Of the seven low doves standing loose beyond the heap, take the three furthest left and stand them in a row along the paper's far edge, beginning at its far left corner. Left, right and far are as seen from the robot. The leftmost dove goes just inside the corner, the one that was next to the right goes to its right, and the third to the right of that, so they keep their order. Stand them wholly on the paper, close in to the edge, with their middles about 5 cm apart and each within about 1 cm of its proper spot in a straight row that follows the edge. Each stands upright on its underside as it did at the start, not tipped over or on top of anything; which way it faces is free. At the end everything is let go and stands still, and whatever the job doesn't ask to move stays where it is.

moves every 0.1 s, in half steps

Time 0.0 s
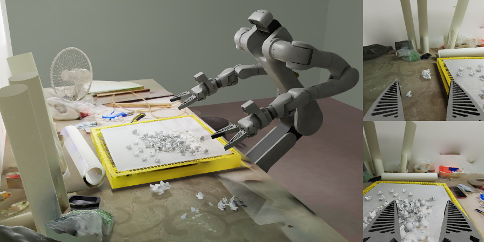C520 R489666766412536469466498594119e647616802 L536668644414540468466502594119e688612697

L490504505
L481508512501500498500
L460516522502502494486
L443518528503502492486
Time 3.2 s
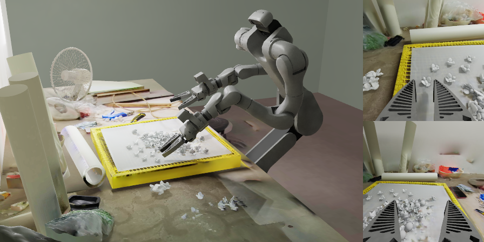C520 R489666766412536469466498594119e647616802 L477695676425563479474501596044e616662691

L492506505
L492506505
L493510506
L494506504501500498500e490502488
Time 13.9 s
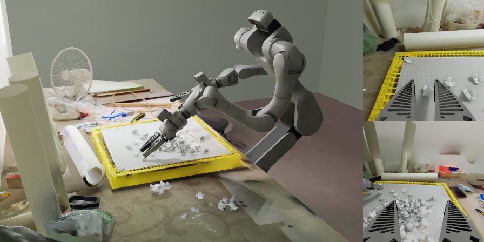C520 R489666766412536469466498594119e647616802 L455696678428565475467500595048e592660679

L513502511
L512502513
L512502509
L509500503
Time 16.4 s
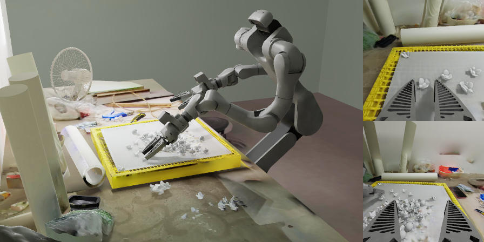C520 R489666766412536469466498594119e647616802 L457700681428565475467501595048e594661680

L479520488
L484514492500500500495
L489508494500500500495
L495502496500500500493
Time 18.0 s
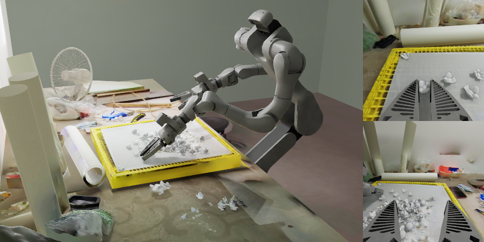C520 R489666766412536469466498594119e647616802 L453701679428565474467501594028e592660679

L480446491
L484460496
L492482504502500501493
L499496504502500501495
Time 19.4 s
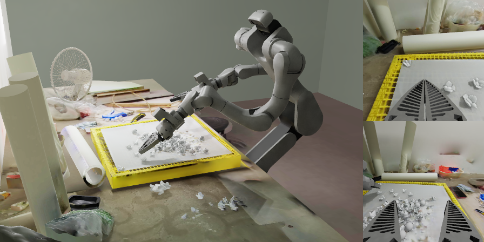C520 R489666766412536469466498594119e647616802 L451695678428564475468501595002e589659678

L509496499502524501519
L514496492500532500531
L514496492498534499519
L515498488498534499522
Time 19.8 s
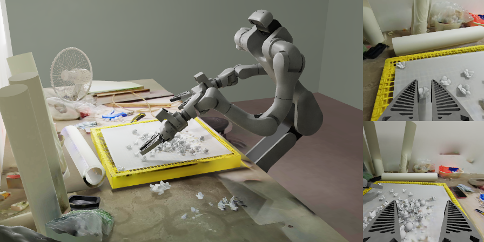C520 R489666766412536469466498594119e647616802 L453694679424564489486500599033e592659666

L517500489498534499514
L517502487498532499507e519458384
L516504487498532499500e518446381
L511504481496532501500
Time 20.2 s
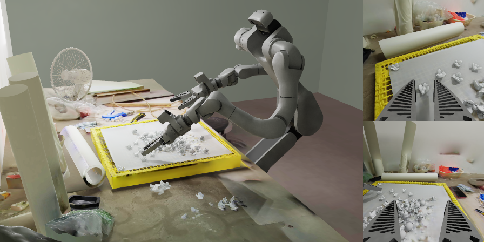C520 R489666766412536469466498594119e647616802 L456695679424564508510499599045e595652644

L513506483497528501500
L509506486498520499500
L509506493498518499500
L510506497500520500500
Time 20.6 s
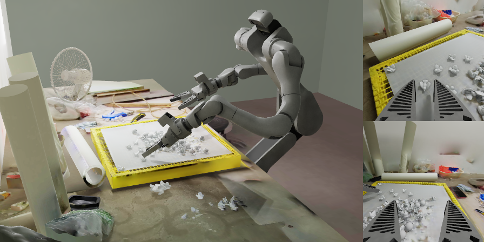C520 R489666766412536469466498594119e647616802 L458696678426564522528500596045e597642631

L509506493500520500500
L504504489498514499500
L502500490
L499500496
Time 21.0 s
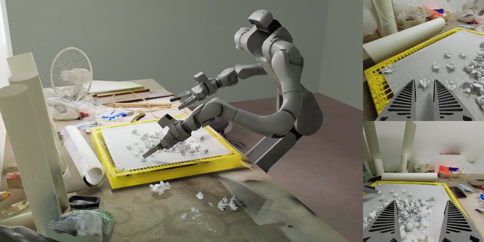C520 R489666766412536469466498594119e647616802 L459697677429564527536501593045e597637626

hold
hold
hold
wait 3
L497504501
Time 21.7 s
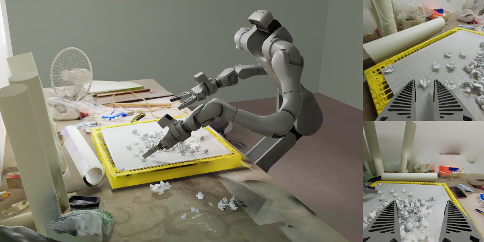C520 R489666766412536469466498594119e647616802 L459697677429565527536501593045e597637627

L492510504
L482518508
L476522513
L476520513
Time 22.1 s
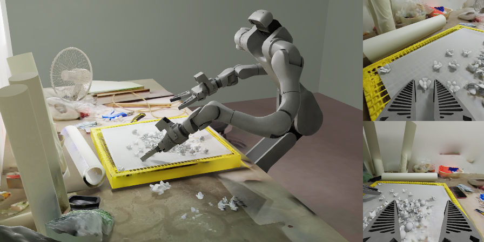C520 R489666766412536469466498594119e647616802 L456701678429565527536501593045e595638628

L479516511
L486510508502500501495
L492504505502500501495
L495502502500500500493
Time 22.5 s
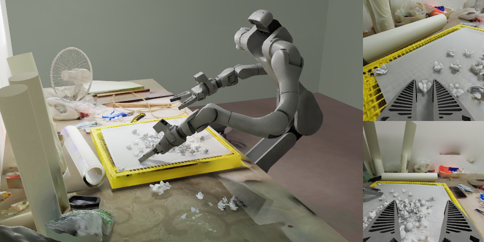C520 R489666766412536469466498594119e647616802 L453703679429565527536500593039e592639629

L497500503500500500493
L499498502500500500493
L502500501500500500493
L500500500500500500493
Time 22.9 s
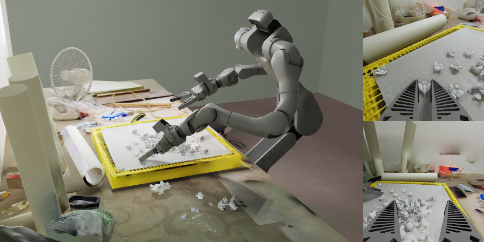C520 R489666766412536469466498594119e647616802 L453703679429564527536500593030e592639629

L500500500500500500493
L501500503500500500493
L501500503500500500495
L502500501500500500507
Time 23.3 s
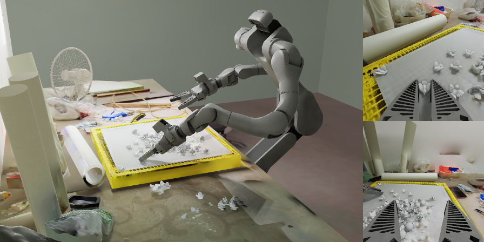C520 R489666766412536469466498594119e647616802 L453703679429564527536501593029e592639629

L500488500
L500476500
L491458497
L483444494
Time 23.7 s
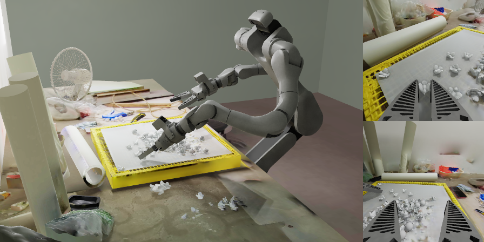C520 R489666766412536469466498594119e647616802 L452699679429565527536501593029e591638629

L486460497
L493482502
L501496503
hold
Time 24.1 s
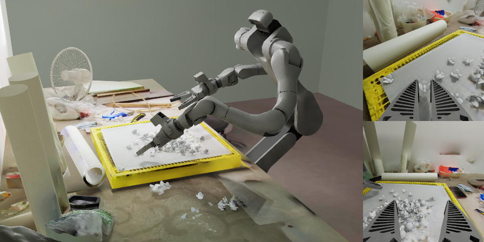C520 R489666766412536469466498594119e647616802 L451695678428564527536501593029e589637628

L503500503
L503498503
hold
hold
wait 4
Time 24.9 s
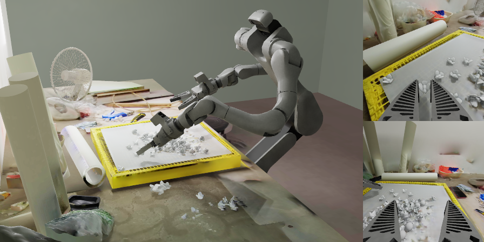C520 R489666766412536469466498594119e647616802 L451694678429564527536501593029e589637629

hold
L489502496500488500500
L478502490500478500500
L472502496503472499500
L466502494503466499500
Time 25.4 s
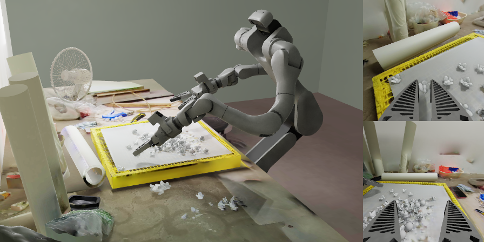C520 R489666766412536469466498594119e647616802 L447694675425564516523502597029e587642634

L464506493504462499500
L463506495504462499500
L462506493503462499500e462524575
L462504494503464499500e456514573
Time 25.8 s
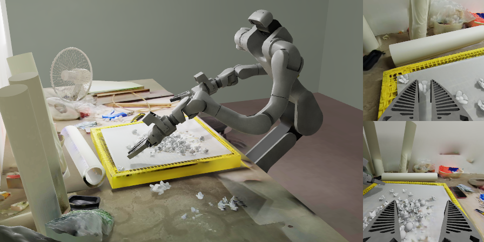C520 R489666766412536469466498594119e647616802 L439696671424565493492501600029e580649651

L460502494502464501500
L460504492501462503500
L463510495502472501500
L469514497502484501500
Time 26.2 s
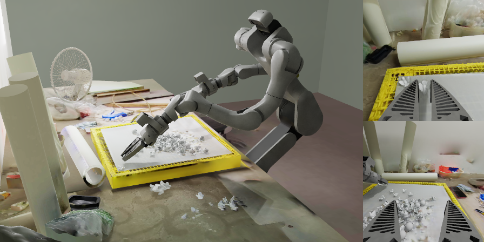C520 R489666766412536469466498594119e647616802 L433698669427565478471500596029e573650664

L474512490499490502500
L484506492499494502500
L489506496
L489508494
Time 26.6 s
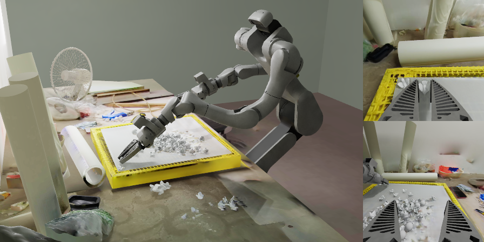C520 R489666766412536469466498594119e647616802 L430700668428565475467499594029e571649665

L489510494
L491508495
L491506495
L491506497
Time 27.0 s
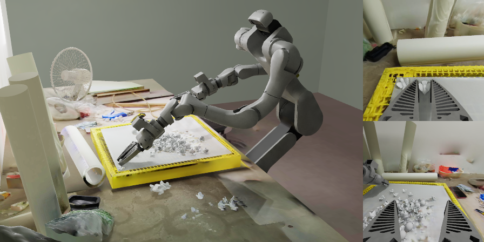C520 R489666766412536469466498594119e647616802 L429703667428565475467499594029e570649665

L491506497
L492504497
L495502496497500501514
L497498497497500501511
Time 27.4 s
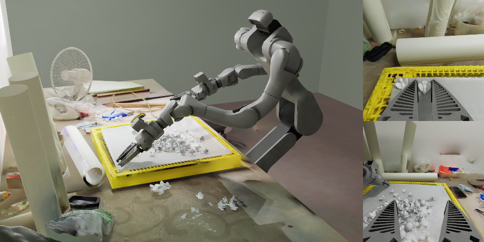C520 R489666766412536469466498594119e647616802 L428704667428565475467500594033e570648665

L496498499500500500506
L496498499
hold
hold
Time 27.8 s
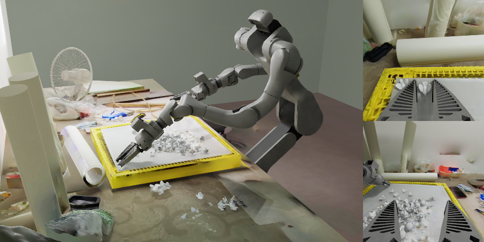C520 R489666766412536469466498594119e647616802 L428703667428565475467500594039e569648665

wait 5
L506490500
L514478503
L528462510499502502500
L538456518
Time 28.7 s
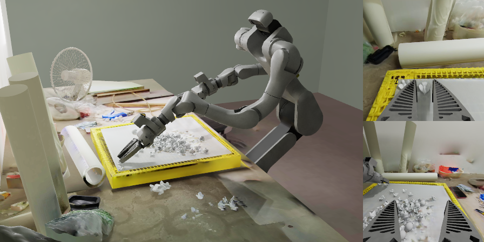C520 R489666766412536469466498594119e647616802 L431697668427564475468500595039e572650664

L547472524500516500500
L548488532501532498500
L552500527499538497500
L552502526498538499500
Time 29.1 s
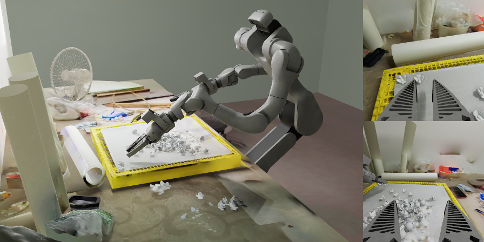C520 R489666766412536469466498594119e647616802 L440694674424564492488499599039e580651656

L554502526498538499500
L556504527498536499500
L556502527497536501505
L557504530498538499505e539454410
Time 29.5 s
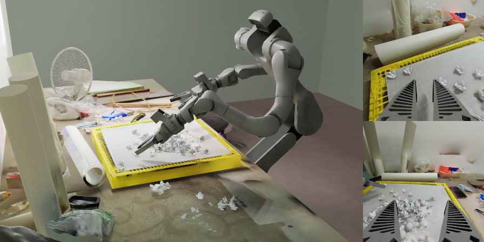C520 R489666766412536469466498594119e647616802 L450694681425565512515499599041e589647641

L554502528498538499505e534444412
L546498519497534501500
L528496510497520501500
L526500512497520501500
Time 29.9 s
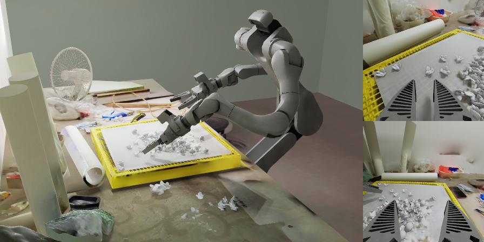C520 R489666766412536469466498594119e647616802 L458695686429565527535500594044e594639629

L528502523499524502500
L524502511499522502500
L513498505499512502500
L510500502499510502500
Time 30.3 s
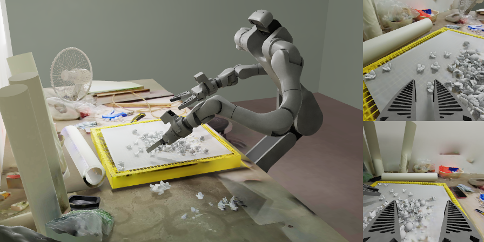C520 R489666766412536469466498594119e647616802 L463695688433565536546500589044e595633624

L514504509499512502500
L511504506499512502500
L509504503499510502500
L508502503500508500500
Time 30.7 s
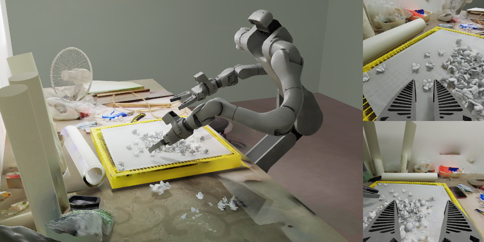C520 R489666766412536469466498594119e647616802 L465696690435564541553500585044e596631621

L507504505500508500500
L507502505499508502500
L507502505499508502500
L504502501
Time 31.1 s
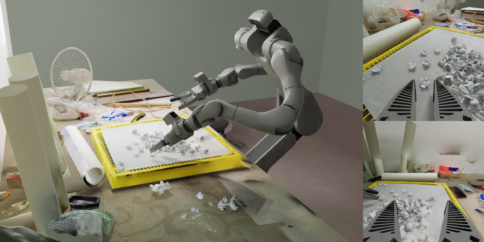C520 R489666766412536469466498594119e647616802 L467697691437564544557500582044e596629620

hold
hold
hold
hold
L496506505
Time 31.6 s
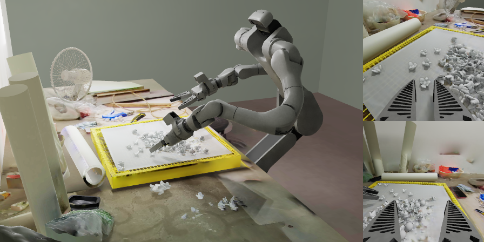C520 R489666766412536469466498594119e647616802 L467697691437564544558500582044e596629620

L493512508
L486518514
L481522517
L481520517
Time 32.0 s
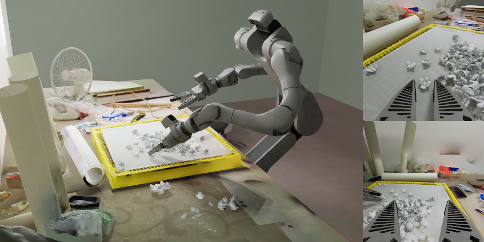C520 R489666766412536469466498594119e647616802 L464701693437564544558500582044e593631622

L482518515
L488512510500500500495
L493504508500500500495
L496500505500500500493
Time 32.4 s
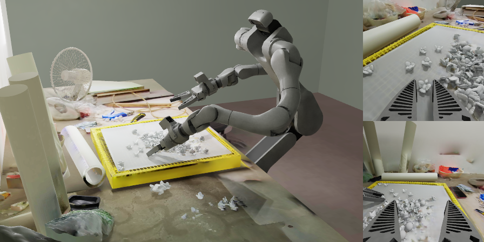C520 R489666766412536469466498594119e647616802 L462703695437564544558501582040e591632624

L499502502500500500493
L500502500500498500493
L500502500500498500493
L501502503500500500493
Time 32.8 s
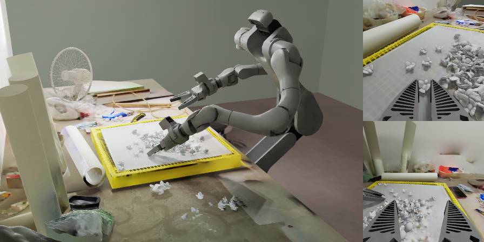C520 R489666766412536469466498594119e647616802 L462704695437564544557501582029e591632624

L501500503500500500493
L499500502500500500493
L499500502500500500495
L501500503500500500507
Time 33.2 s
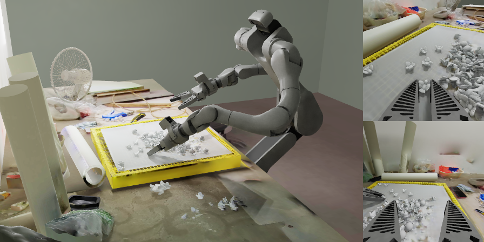C520 R489666766412536469466498594119e647616802 L462704695437564544557501582028e591632624

L502488501
L500476500
L491456497
L481444495
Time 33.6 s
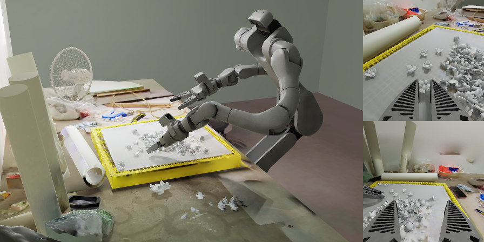C520 R489666766412536469466498594119e647616802 L461699694437565543557501582028e590631623

L486460497
L496482505
L502498507
L502498505
L502498505
L502498505
L502498505
L502498505
L491498501503492499500
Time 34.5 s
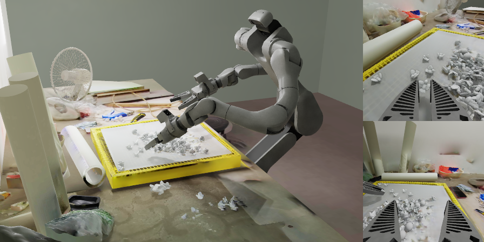C520 R489666766412536469466498594119e647616802 L459695693436564543556501583028e589631623

L481500495503482499500
L467504490501470498500
L462504493501466498500
L462502499503464499500
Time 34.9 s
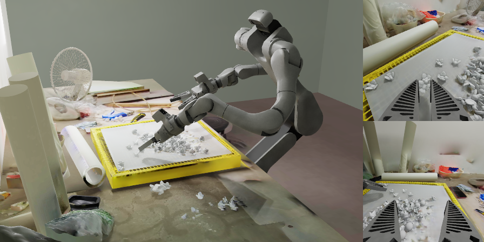C520 R489666766412536469466498594119e647616802 L451694689428564527537502593028e586638631

L461504496503464499500
L463508497503464497500
L459506496504464499500
L458506498504464499500
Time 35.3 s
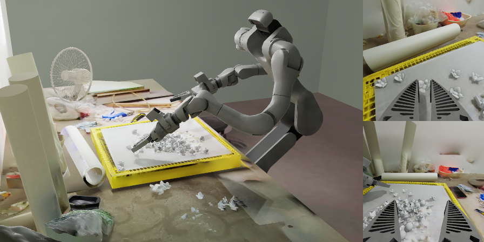C520 R489666766412536469466498594119e647616802 L442695685424564508512501599028e581646645

L458506491503464499500
L456502492503464499500e457512576
L455500490503462499500
L453498494502462501500
